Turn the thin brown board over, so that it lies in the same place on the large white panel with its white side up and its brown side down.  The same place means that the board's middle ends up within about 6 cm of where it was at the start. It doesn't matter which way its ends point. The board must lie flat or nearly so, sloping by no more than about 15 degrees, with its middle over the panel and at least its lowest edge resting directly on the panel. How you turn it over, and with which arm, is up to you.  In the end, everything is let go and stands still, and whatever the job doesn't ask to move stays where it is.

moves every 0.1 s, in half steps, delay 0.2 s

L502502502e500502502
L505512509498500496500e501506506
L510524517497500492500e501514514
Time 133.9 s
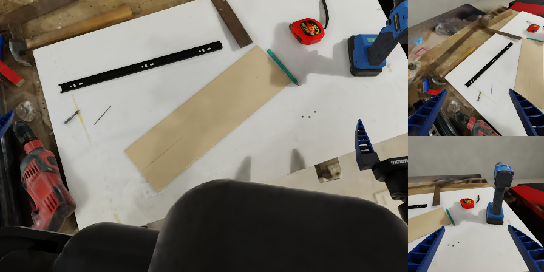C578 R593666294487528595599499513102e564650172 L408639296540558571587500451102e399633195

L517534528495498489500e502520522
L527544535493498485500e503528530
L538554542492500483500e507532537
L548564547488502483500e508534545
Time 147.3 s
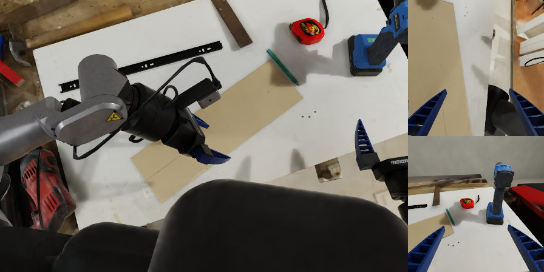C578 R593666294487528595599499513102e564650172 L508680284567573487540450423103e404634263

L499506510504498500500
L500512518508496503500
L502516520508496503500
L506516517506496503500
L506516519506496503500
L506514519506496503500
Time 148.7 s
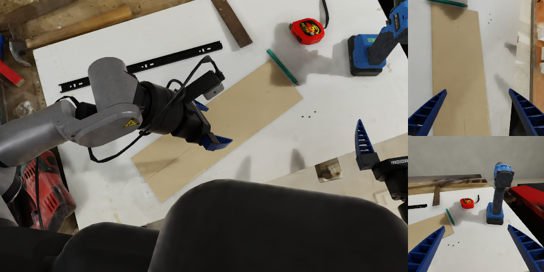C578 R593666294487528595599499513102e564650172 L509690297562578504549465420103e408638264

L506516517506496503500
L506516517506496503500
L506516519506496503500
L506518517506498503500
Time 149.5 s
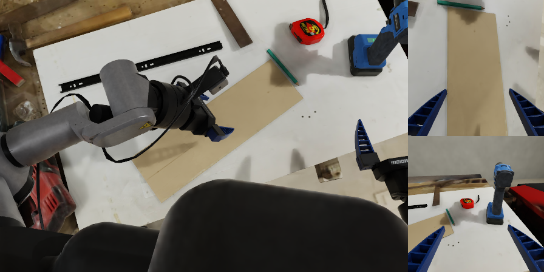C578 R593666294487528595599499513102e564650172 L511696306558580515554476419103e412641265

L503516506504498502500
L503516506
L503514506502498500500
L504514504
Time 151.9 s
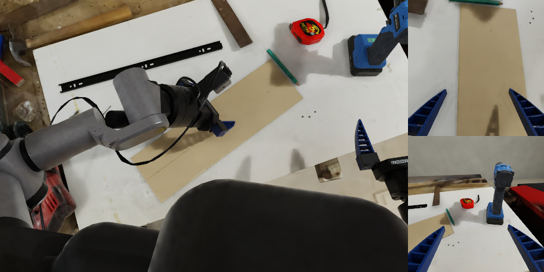C578 R593666294487528595599499513102e564650172 L511706312554581523558484420103e417645264

L502502496
L502502496
L502502496
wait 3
L500502498
L500504498
L500508498
L500508500
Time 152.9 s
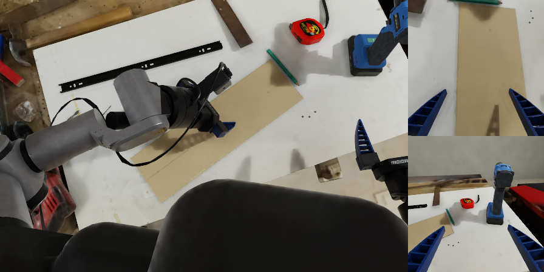C578 R593666294487528595599499513102e564650172 L512706311555580523558483420103e417645263

L500508500
L500504500
L500506500
L500508500
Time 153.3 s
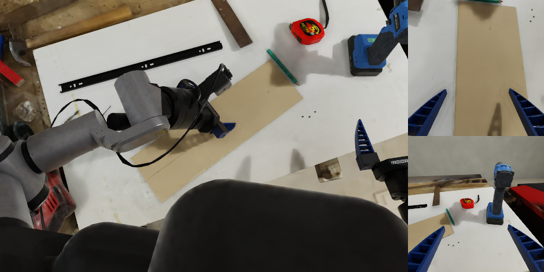C578 R593666294487528595599499513102e564650172 L512708311555580523558483420103e417645263

L500508498
L498508498
L500506500
L498506500
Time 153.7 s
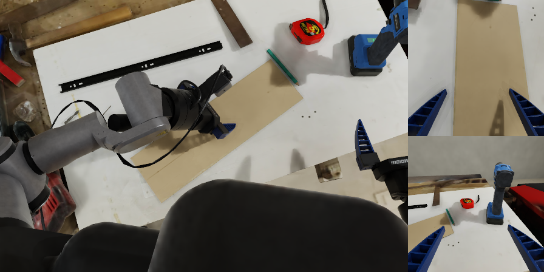C578 R593666294487528595599499513102e564650172 L512709311555580523558483420103e417646263

L496506498
L496506498
L496506498
L496506498
L496506498
L496504498
L496504498
L496504498
L496504498
L496504498
L496504498
L496504498
L503502488
L510498481
L515498473
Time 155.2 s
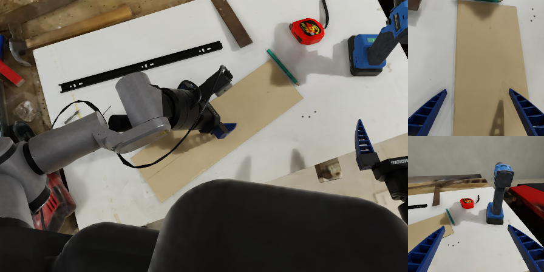C578 R593666294487528595599499513102e564650172 L512709311555580524558484420103e418646262

L515498473
L514500475
L517500473
L517498473
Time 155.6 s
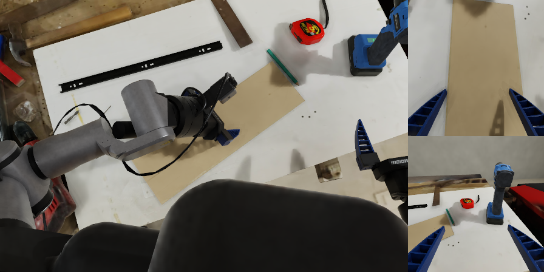C578 R593666294487528595599499513102e564650172 L515709306555581523558484420103e419648261

L517498473
L509498485
L509500485
L510500483
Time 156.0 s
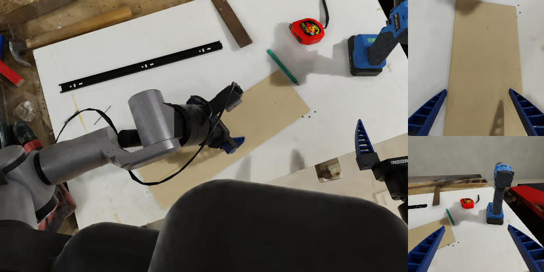C578 R593666294487528595599499513102e564650172 L518709302555580523558484420103e420650259

L512498481
L509498485
L509498485
L507500485
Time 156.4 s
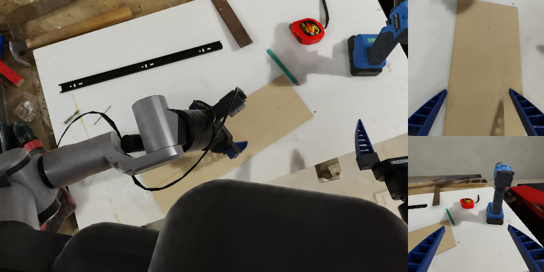C578 R593666294487528595599499513102e564650172 L519709299555581523558484420103e421651258

L507500487
L507498489
L507498489
L507498489
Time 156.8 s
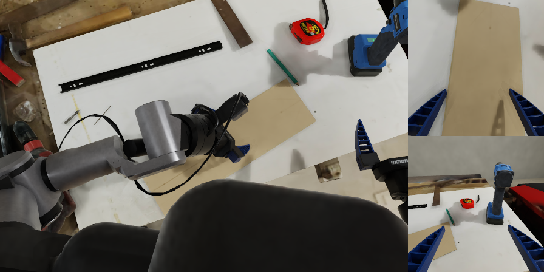C578 R593666294487528595599499513102e564650172 L521709297555581523558484420103e422652257

L505500490
L505498490
L505498492
L505498494
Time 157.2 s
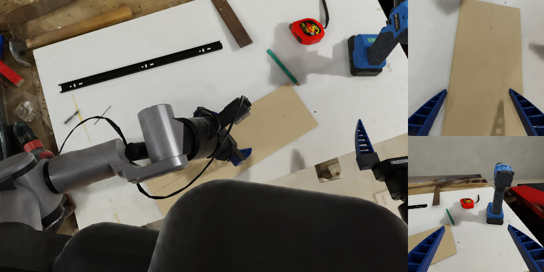C578 R593666294487528595599499513102e564650172 L522709295555581523558484420103e422652257

L505500494
L505498492
L505498490
L505498492
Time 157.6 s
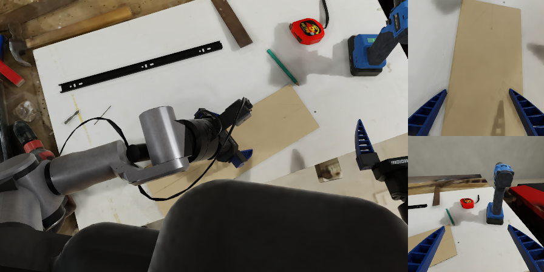C578 R593666294487528595599499513102e564650172 L522709294555581523558484420103e423653256

L505498492
L505498492
L505500492
L505500492
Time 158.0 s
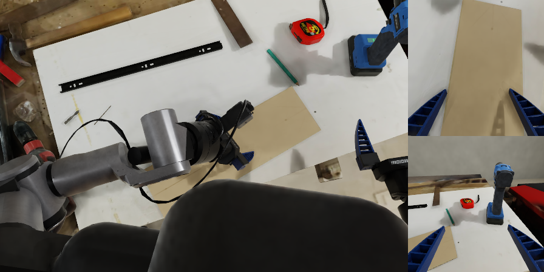C578 R593666294487528595599499513102e564650172 L523709293555581523558484420103e423653256

L503498494
L502498496
hold
hold
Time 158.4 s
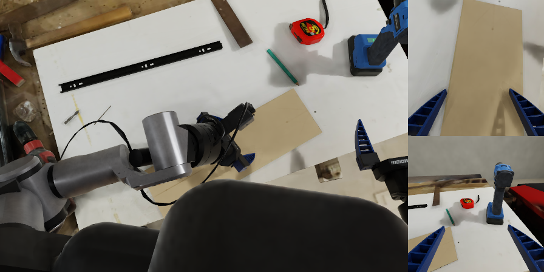C578 R593666294487528595599499513102e564650172 L523709292555581523558484420103e424654255

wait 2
L507498491
L512498483
L516500475
L516500475
L516500475
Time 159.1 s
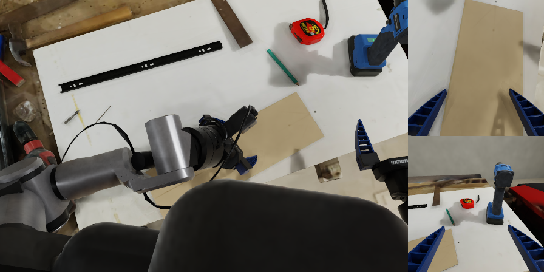C578 R593666294487528595599499513102e564650172 L525708290555580523558484420103e425655254

L516500475
L516500475
L516500475
L516500475
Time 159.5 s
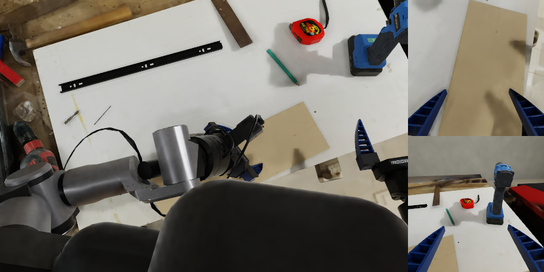C578 R593666294487528595599499513102e564650172 L529709285555581523558484420103e428657252

L516500475
L516500475
L516500477
L516500475
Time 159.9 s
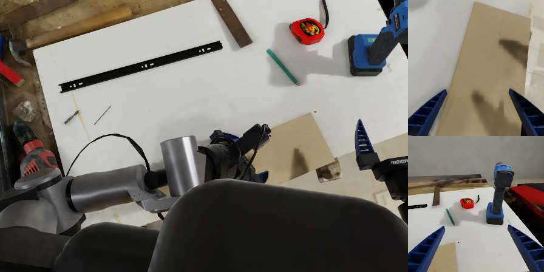C578 R593666294487528595599499513102e564650172 L532709280555580523558484420103e431658250

L516498475
L507488487496502498500e500494516
L500478500e491486531
L493472513498502498500
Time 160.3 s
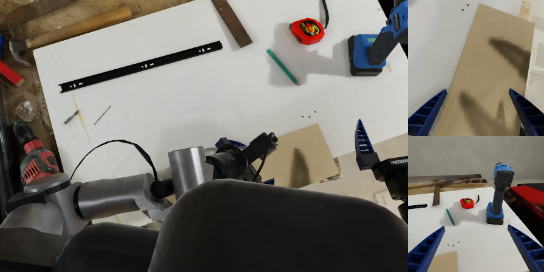C578 R593666294487528595599499513102e564650172 L535708275555581521557481420103e433659249

L493472509496504498500
L485476515496502498500
L482478516496502498500
L478482516496502498500
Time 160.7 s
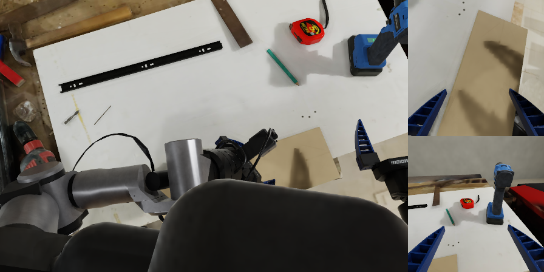C578 R593666294487528595599499513102e564650172 L533703276557580517555478420103e430656254

L476482518498502498500
L474484516496502498500e468476523
L475486514496502498500e466474523
L472488517498502498500
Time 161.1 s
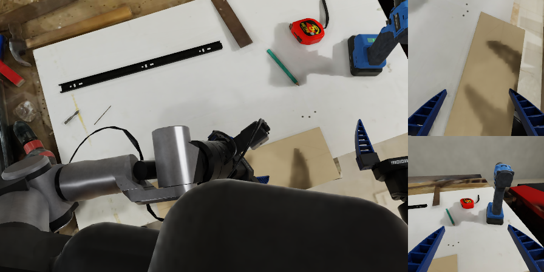C578 R593666294487528595599499513102e564650172 L529700277559580513553473420103e425653256

L475488514496502498500
L474488516496502498500
L474488516498502498500
L472488515498502498500
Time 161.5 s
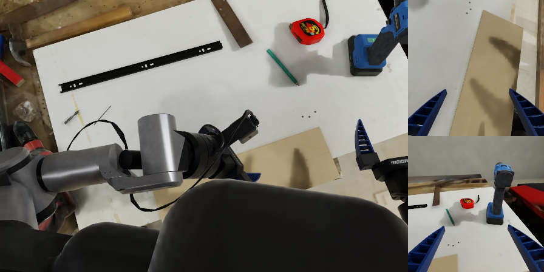C578 R593666294487528595599499513102e564650172 L524698279560579508551469420103e419649259

L473488513496502498500
L473488513496502498500
L473488513496502498500
L473488513496502498500
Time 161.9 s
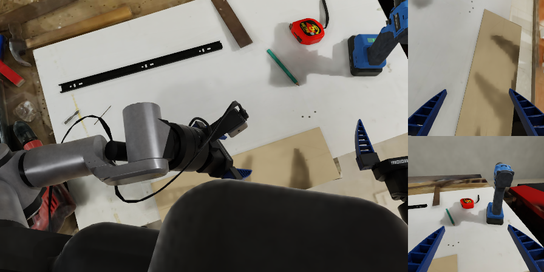C578 R593666294487528595599499513102e564650172 L519696281562578505549466420103e413645260

L472490515496500498500
L472490515496500498500
L473490513496502498500
L475486514496502498500
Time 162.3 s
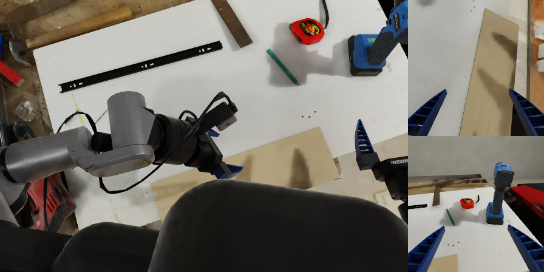C578 R593666294487528595599499513102e564650172 L514693282564577501547462420103e408641260

L475484514494502497500
L479480514494502497500
L483476514496502500500
L489472511496502498500
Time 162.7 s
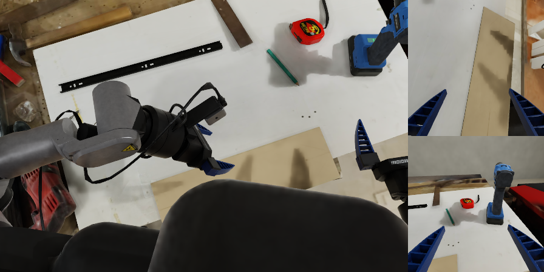C578 R593666294487528595599499513102e564650172 L510691283565576495544457421103e405637261

L491472511496502498500
L493472511496502498500
L497470510496502498500
L497470508496502500500
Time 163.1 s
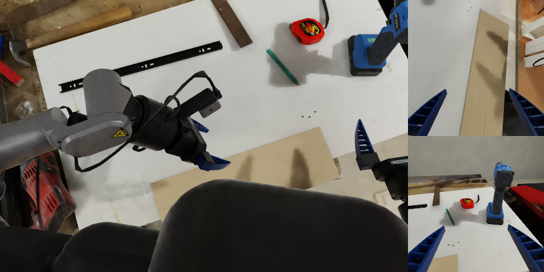C578 R593666294487528595599499513102e564650172 L508685283566574490541453422103e403633263

L497470508496502500500
L497482510
L497494510
L497498506
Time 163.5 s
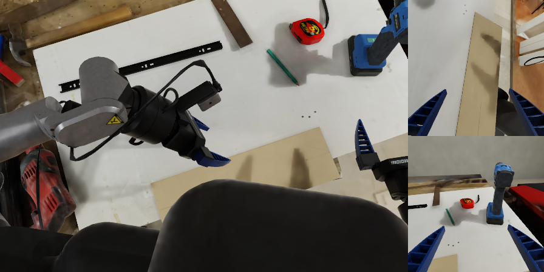C578 R593666294487528595599499513102e564650172 L508680284567573487540450423103e403632264

L497498506
L497498506
L497498506
L497498506
L497498506
L500498504
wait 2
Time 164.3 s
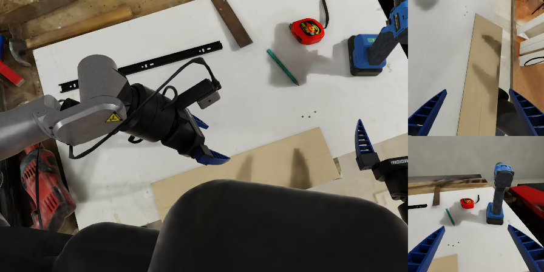C578 R593666294487528595599499513102e564649172 L508680284567573487540450423103e403631265

hold
R497504492499494492500
R494508481500488482500
R493514471500482476500e536466463
R493520465498480474500e544458458
R491526463497478472500
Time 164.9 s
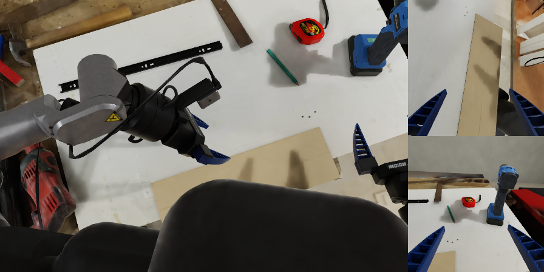C578 R591666291483528595597488521102e566647169 L508680284567573487540450423103e403631265

R491522465499478472500
R493520465501478472500
R493518463503478472500e520474480
R493518463502476474500e522474480
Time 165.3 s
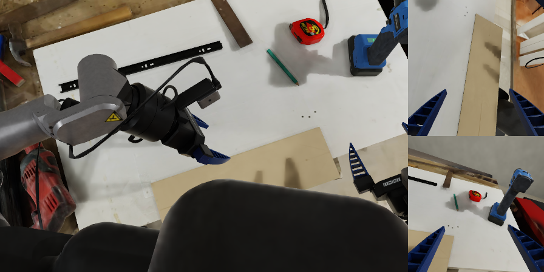C578 R589670284474532591587467537102e571642164 L508680284567573487540450423103e403631265

R491524463502476474500
R491522467504476474500
R491522467504478476500
R491522467506476476500
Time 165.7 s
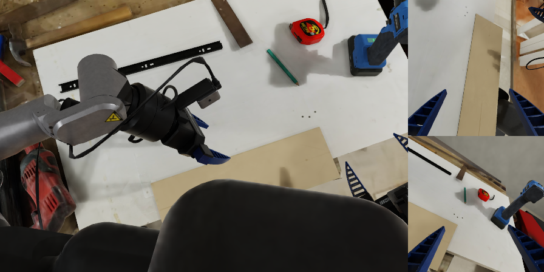C578 R587673278464535587571449550102e574639162 L508680284567573487540450423103e403631265

R489524467508476475500e511490493
R489526469508476477500e511490495
R485530468508476479500
R483532470510476479500
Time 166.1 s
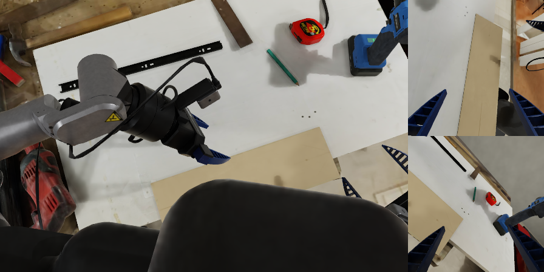C578 R584678271456537582550434557102e574638161 L508680284567573487540450423103e403631265

R482532474512476479500
R480536476512474481500
R478538478512474481500
R476540480514476481500e516500505
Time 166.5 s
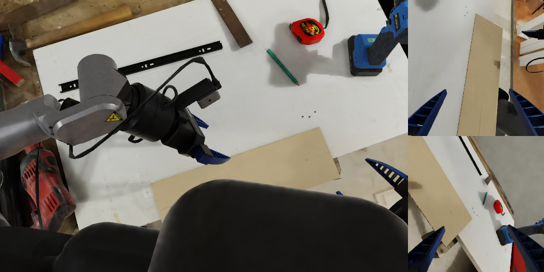C578 R580684265448539576527423558102e575638162 L508680284567573487540450423103e403631265

R476544482514476483500e518500506
R476548478511476485500
R474544481515476485500
R473542485515478485500
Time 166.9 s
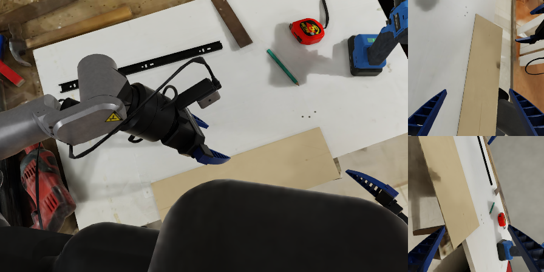C578 R575693261440539570505415552102e577640164 L508680284567573487540450423103e403631265

R475538490513482489500e519504512
R482528494509486493500e524496506
R484526498502492496500
R485518507
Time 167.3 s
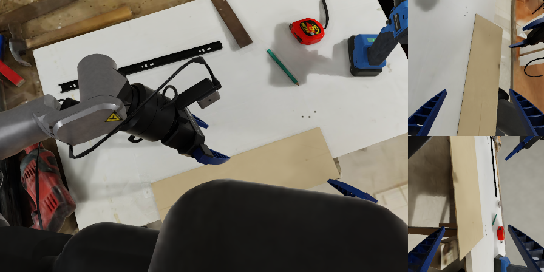C578 R571700258434538565490410543102e579641167 L508680284567573487540450423103e403631265

R485514509502498498500
R489512509e514498505
R491510507502498500500e516496503
R490510501
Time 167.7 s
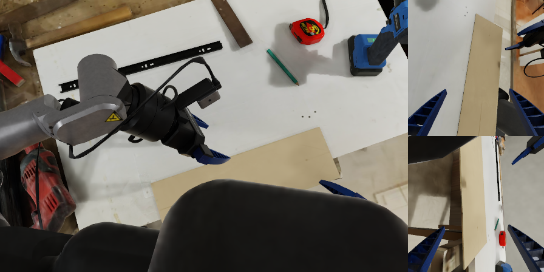C578 R568703260433538565489409541102e580642168 L508680284567574487540450423103e403631265

R492508503500498500500
R493508505
R493508505502498498500
R494506503
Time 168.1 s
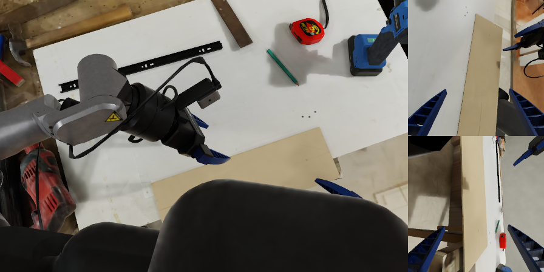C578 R567704260432538563488409541102e581642169 L508680284567574487540450423103e403631265

R496502502
R498502502
hold
Re508496499
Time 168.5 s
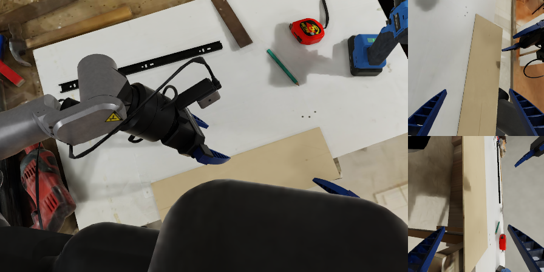C578 R566705261432538563487409540102e581642169 L508680284567574487540450423103e403631265

Re508496499
hold
hold
hold
hold
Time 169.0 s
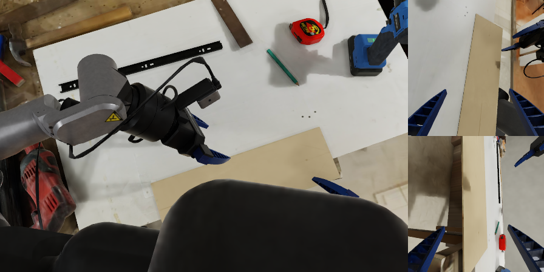C578 R566705261432537563487409540102e582642169 L508680284567574487540450423103e403631265

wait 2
R484500517
R467500535
R458496544
R462494539
R469494531
R480494520
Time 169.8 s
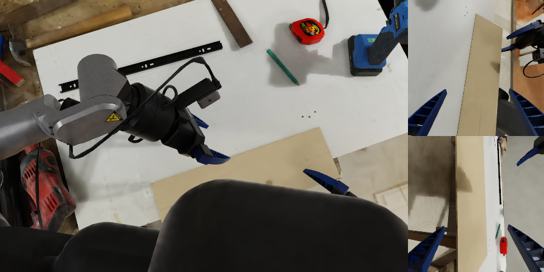C578 R560706267433538563487410541102e581644171 L508680284567574487540450423103e403631265

R487488511502500500483
R491484507500500500483
R494482501500500500471
R498482498502498500480
